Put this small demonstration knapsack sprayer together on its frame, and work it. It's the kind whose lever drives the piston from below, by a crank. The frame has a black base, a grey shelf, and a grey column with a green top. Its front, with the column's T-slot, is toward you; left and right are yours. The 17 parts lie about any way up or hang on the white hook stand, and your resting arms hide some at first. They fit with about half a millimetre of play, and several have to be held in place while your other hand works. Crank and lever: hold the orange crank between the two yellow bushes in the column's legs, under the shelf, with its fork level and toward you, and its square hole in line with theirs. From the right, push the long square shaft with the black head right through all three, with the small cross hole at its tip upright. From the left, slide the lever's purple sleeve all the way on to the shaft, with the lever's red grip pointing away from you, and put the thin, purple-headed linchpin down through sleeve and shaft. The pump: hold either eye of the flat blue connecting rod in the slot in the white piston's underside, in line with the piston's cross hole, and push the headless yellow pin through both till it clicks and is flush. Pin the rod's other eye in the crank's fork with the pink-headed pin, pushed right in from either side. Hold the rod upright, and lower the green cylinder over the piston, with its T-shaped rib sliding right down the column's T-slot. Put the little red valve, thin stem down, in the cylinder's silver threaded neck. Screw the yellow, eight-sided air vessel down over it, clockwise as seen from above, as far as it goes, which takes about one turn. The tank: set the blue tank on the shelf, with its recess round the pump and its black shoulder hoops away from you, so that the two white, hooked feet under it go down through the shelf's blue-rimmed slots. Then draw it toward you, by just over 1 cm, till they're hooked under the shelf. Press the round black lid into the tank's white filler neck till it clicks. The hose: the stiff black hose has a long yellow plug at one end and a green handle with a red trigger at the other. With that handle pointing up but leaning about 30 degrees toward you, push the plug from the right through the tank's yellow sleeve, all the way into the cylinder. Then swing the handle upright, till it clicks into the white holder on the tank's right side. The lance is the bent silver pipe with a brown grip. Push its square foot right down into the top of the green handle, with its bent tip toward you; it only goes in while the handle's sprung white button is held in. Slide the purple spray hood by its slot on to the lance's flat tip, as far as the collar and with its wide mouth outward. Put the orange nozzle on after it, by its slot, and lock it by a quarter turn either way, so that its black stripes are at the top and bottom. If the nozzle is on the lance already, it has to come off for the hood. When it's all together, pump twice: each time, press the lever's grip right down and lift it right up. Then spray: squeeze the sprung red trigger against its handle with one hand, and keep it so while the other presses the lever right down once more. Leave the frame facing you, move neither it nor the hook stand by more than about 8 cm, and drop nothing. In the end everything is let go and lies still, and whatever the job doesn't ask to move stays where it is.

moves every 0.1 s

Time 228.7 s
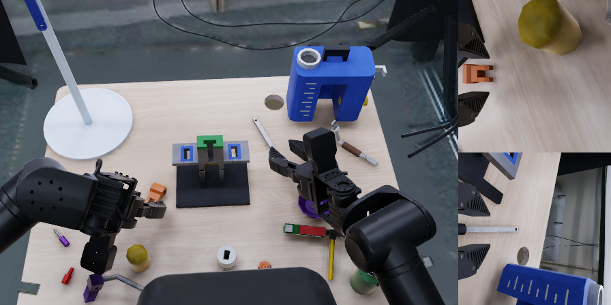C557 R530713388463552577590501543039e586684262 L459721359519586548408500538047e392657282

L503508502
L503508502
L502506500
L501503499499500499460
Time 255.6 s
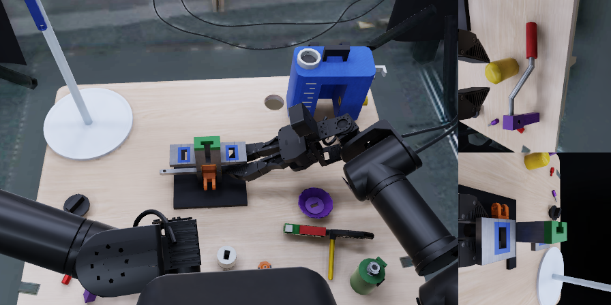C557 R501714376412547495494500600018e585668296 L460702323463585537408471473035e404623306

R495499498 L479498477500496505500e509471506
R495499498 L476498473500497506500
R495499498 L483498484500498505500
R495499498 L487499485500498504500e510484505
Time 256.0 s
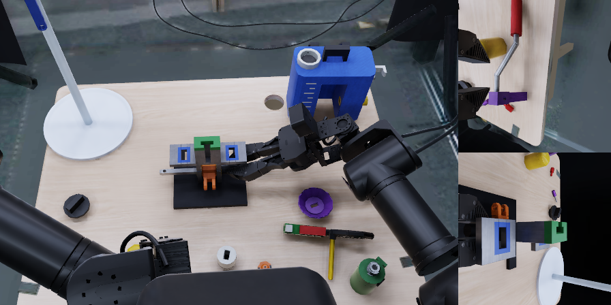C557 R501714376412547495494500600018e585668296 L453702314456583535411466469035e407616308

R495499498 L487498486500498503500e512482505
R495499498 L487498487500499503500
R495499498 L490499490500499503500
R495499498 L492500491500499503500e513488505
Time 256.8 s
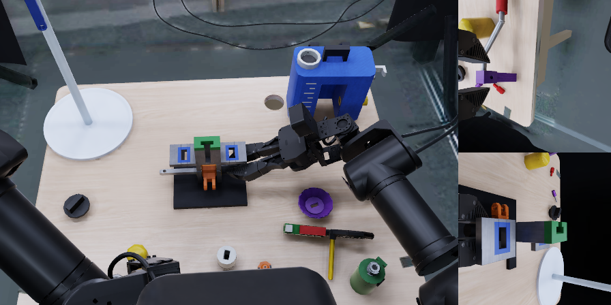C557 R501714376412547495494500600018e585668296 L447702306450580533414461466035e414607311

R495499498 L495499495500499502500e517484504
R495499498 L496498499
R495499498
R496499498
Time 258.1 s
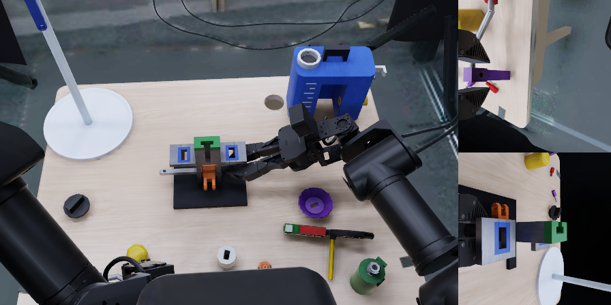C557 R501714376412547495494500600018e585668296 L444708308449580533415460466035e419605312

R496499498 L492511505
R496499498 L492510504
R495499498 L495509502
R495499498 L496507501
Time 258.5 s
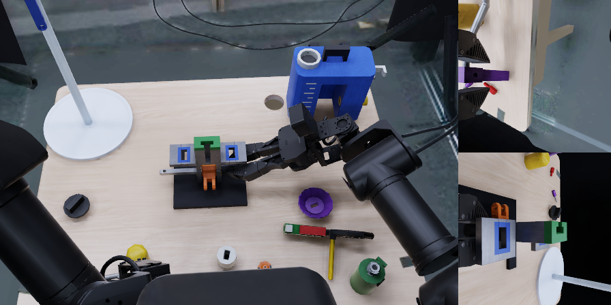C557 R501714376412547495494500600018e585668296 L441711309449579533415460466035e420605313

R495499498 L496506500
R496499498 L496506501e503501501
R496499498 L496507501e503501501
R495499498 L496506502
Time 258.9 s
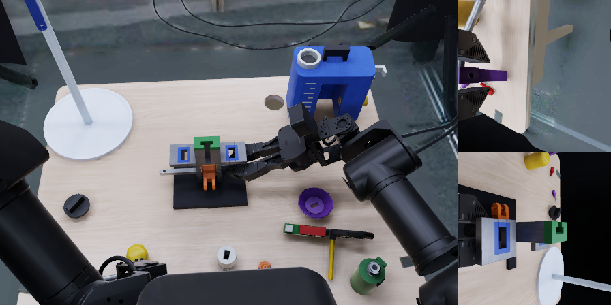C557 R501714376412547495494500600018e585668296 L440713310449579533415460466035e420605313

R495499498 L497504501
R496499498 L499502500500500500466
R496499498 L500501499500500500466
R495499498 L500501499500500500475
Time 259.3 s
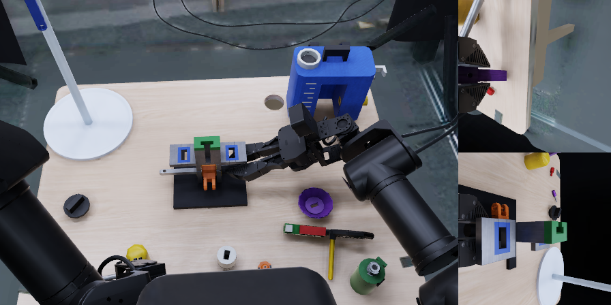C557 R501714376412547495494500600018e585668296 L439714311449579533415460465022e420606313

R495499498 L500501499500500500479
R496499498 L500501499499500500479
R496499498 L500501498499500500479
R495499498 L500501498
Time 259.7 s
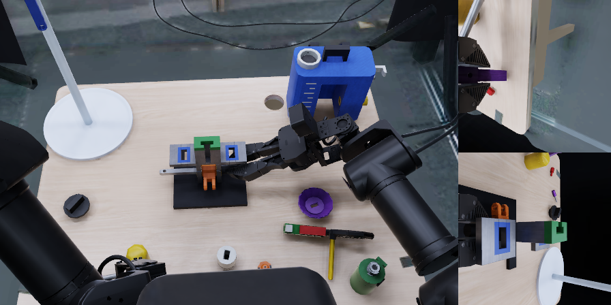C557 R501714376412547495494500600018e585668296 L439714311449579533415460465022e420605312

R495499498 L500501498
R496499498 L500501498
R496499498 L500501498
R495499498
R495499498
R496499498
R496499498
R495499498 L500485498
R495499498 L500470498
R496499498 L504459506501497496490
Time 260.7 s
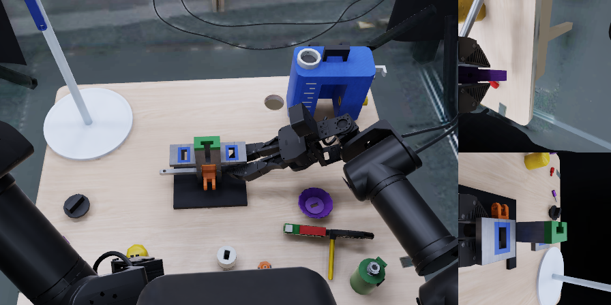C557 R501714376412547495494500600018e585668296 L439707309449580531416459465022e415601310

R496499498 L506458509501493493490
R495499498 L510467514502488488490e460479471
R495499498 L514477517502485484490e460491471
R496499498 L514481520502484483490
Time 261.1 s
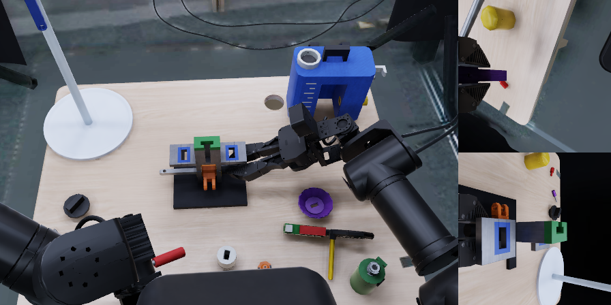C557 R501714376412547495494500600018e585668296 L442696313458588523417474450022e400595299

R496499498 L513483520502483483490
R495499498 L513484519502483482490
R495499498 L513484518501483482490
R496499498 L513484517501483483490
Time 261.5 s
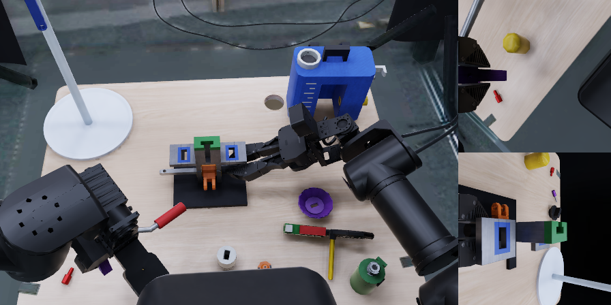C557 R501714376412547495494500600018e585668296 L446691319474595516426491433022e388599289

R496499498 L513484518501482483490
R495499498 L512485518501482483490
R495499498 L512485518501483483490
R496499498 L512484517501483483490
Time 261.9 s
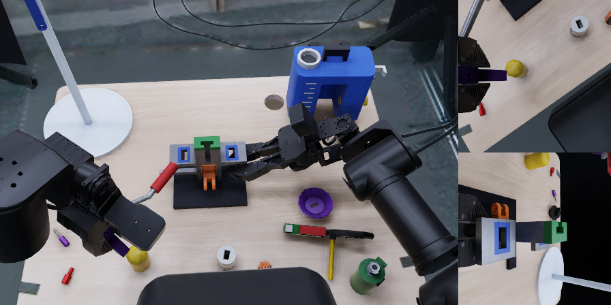C557 R501714376412547495494500600018e585668296 L452685326497599512448508415022e381605282

R496499498 L511484518500483483490
R495499498 L511484518500483483490
R495499498 L511484518501482483490
R496499498 L511484518501482483490
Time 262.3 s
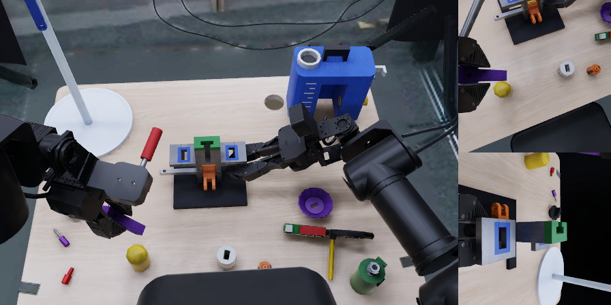C557 R501714376412547495494500600018e585668296 L456679332519597513474518405022e377609277

R496499498 L510485518500483483490
R495499498 L508487519500484483490
R495499498 L507490520500484483490
R496499498 L505495523499485481490
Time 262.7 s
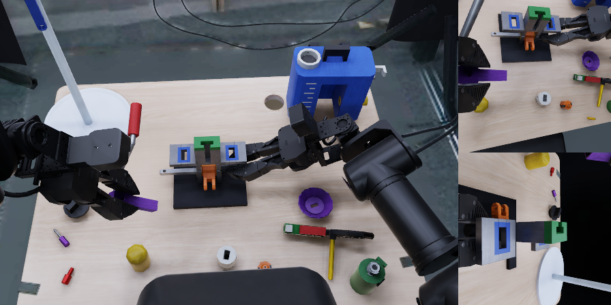C557 R501714376412547495494500600018e585668296 L460675338536591518498520402022e375612273

R496499498 L503500526498487480490
R495499498 L497513531496490479490
R496499498 L493523534496493478490
R496499498 L484538535495498481490e503528505
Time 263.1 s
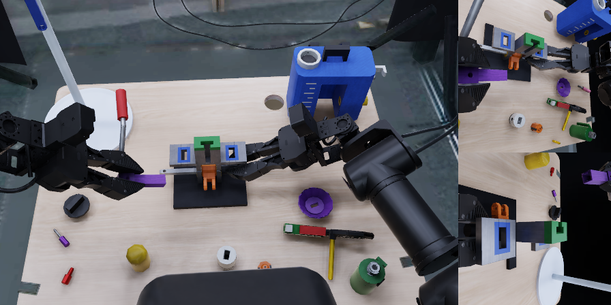C557 R501714376412547495494500600018e585668296 L460680351562575521516514402022e374621270

R496499498 L479546534495503483490e510531518
R495499498 L479549534495505484490
R495499498 L477550535495505485490
R496499498 L478549534495504485490
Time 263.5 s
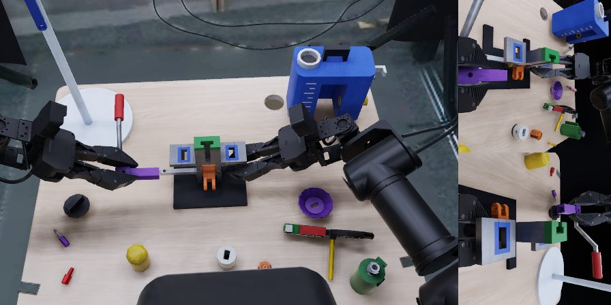C557 R501714376412547495494500600018e585668296 L453697364581558510509504401022e381634281

R496499498 L484534521497501492490
R496499498 L486528520498501494490
R495499498 L491517516499503493490
R495499498 L495526516499500496490
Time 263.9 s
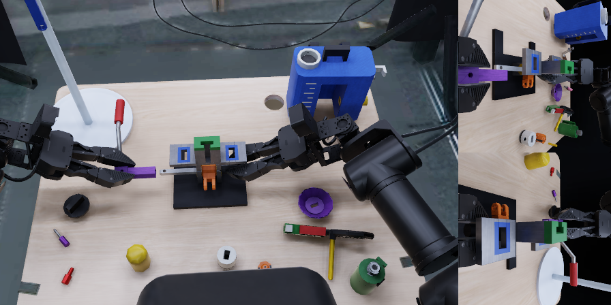C557 R501714376412547495494500600018e585668296 L449708371586550505505501400022e396646293

R496499498 L497526516
R496499498 L501516511
R495499498 L498506505e517509506
R495499498 L496498502e506503502
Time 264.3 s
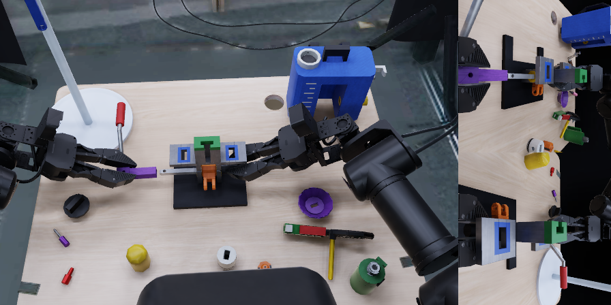C557 R501714376412547495494500600018e585668296 L449714374586550506507500400022e406653298

R496499498 L500498501e505502502
R496499498 Le506502503
R495499498 Le506502503
R496499498 Le506502502
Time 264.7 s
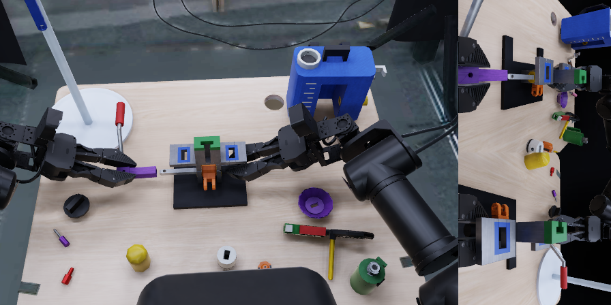C557 R501714376412547495494500600018e585668296 L449714374587550506507500400022e406653298

R496499498 Le506502502
R495499498 Le506502503
R495499498 Le506502503
R496499498 Le506502503
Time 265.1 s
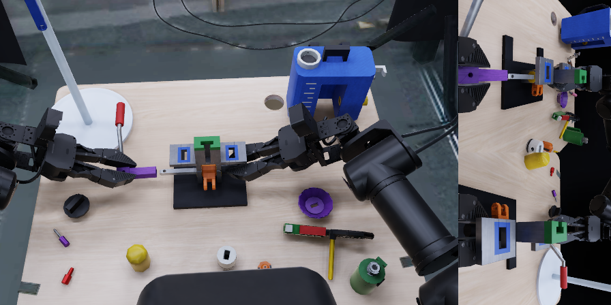C557 R501714376412547495494500600018e585668296 L449714374587550506507500400022e406653298

R496499498 Le506502503
R496499498 L500498500e506502503
R495499498 Le506502503
R495499498 Le506502503
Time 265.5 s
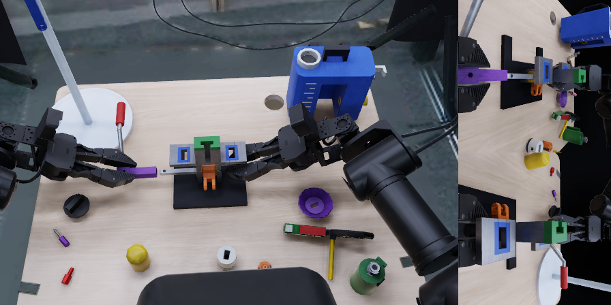C557 R501714376412547495494500600018e585668296 L449714374587550506507500400022e406653298

R496499498 Le507502503
R496499498 Le507502503
R496499498 L502499500499501500490e506500504
R496499498 L504500500499502501490e506499504
R496499498 L506500501
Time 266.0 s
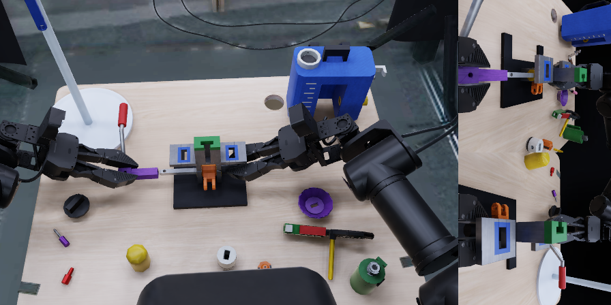C557 R501714376412547495494500600018e585668296 L450714374586550504505499400022e407653298

R495499498 L505498501
R495499498 L506497501
R496499498 L507498500
R496499498 L505498500
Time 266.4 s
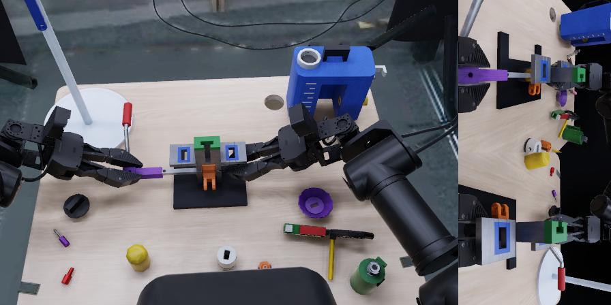C557 R501714376412547495494500600018e585668296 L453714374586550504505499400022e406652298

R495499498 L505498500
R495499498 L506498501
R496499498 L506498501
R496499498 L506498501
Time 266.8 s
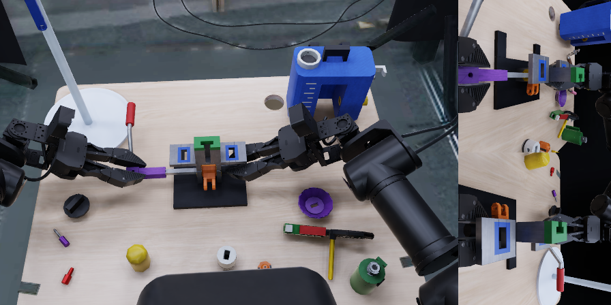C557 R501714376412547495494500600018e585668296 L455714374586550504505499400022e405652298

R496499498 L507498501
R496499498 L506498500
R496499498 L506498500
R496499498 L507498501
